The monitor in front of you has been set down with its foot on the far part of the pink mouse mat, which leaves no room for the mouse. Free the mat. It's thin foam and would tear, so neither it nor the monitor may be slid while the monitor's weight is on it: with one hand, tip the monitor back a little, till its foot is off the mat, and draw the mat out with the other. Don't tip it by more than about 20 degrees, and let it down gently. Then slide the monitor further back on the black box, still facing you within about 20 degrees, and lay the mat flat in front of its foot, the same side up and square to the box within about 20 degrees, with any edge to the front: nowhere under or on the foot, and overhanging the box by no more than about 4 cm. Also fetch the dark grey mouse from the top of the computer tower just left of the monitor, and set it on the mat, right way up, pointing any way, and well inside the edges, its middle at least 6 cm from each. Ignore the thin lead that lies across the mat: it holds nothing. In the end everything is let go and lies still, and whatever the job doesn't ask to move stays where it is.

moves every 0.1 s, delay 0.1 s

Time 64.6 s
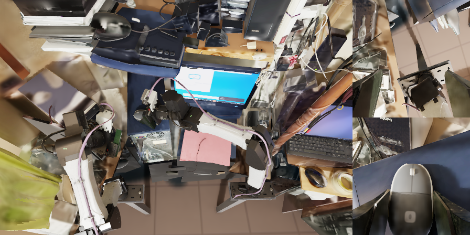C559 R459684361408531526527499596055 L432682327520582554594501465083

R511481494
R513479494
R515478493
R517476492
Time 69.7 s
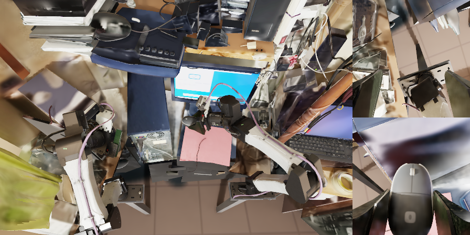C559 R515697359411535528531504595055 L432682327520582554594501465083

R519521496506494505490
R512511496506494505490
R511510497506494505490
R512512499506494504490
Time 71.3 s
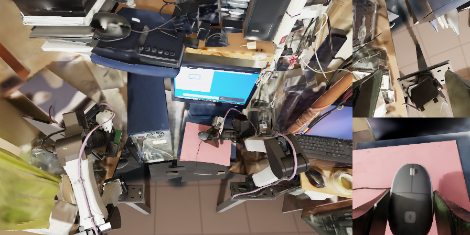C559 R534737360409533525528502596055 L432682327520582554594501465083

R500509497503496503490
R500506497503496503490
R499505497502496503490
R499508495500496502490
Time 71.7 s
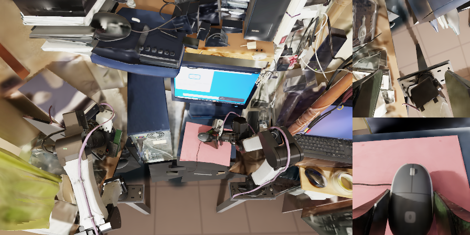C559 R534742361409532526527499596055 L432682327520582554594501465083

R500508494499496502490
R500507494500497502490
R500508493499497502490
R500508493499497502490
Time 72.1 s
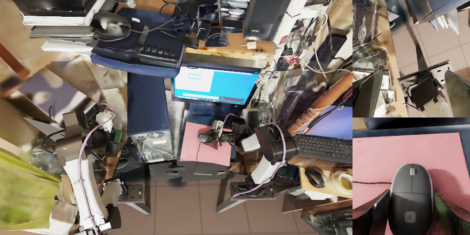C559 R534745361408531525526498596055 L432682327520582554594501465083

R500505494499497501490
R500502494499497501490
R500500494499497501490
R500501494498497501490
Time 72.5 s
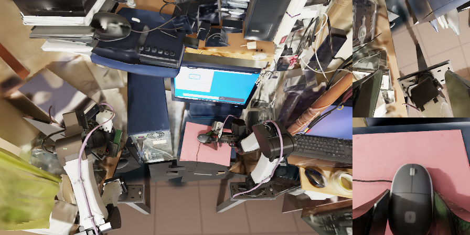C559 R534746361408531526526498596055 L432682327520582554594501465083

R500501493498497501490
R500501493497497501490
R500501493497497501490
R501502494497498501490
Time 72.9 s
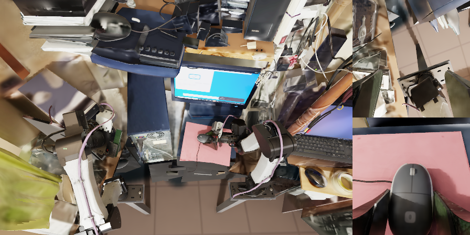C559 R534745361408530524525497597055 L432682327520582554594501465083

R501502495497499500490
R501503496
R501504496
R500503498
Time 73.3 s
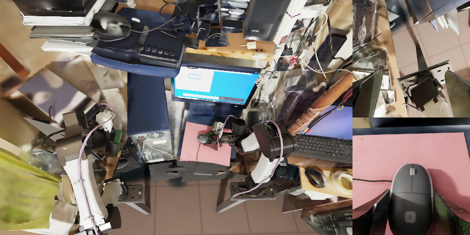C559 R534745360407530523524499597055 L432682327520582554594501465083

R500502499
hold
hold
hold
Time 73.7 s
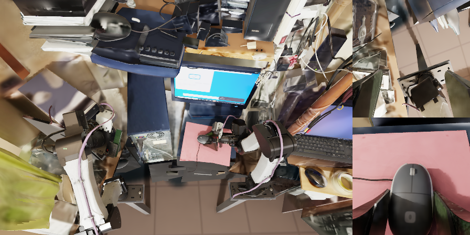C559 R534746359407530523524500597055 L432682327520582554594501465083

hold
R500500500500500500533
R500500500500500500533
R500500500500500500528
